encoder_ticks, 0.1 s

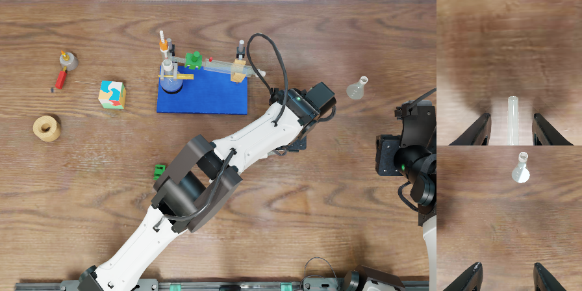R joints -16 59 47 -39 -11 -13, 283 -302 196, 64 0 -77, 0 -100 0, 38. L joints -50 143 117 -58 -7 -46, 347 -116 16, 16 0 -99, -4 -100 -1, 32. Camera 31 33 906, 32 -1 -95, -1 -100 1
1866,2723,2577,1603,1927,1903,38,1482,3675,3381,1387,1971,1526,32

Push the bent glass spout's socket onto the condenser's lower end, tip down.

1866,2723,2577,1603,1927,1903,38,1483,3674,3379,1394,1966,1519,30
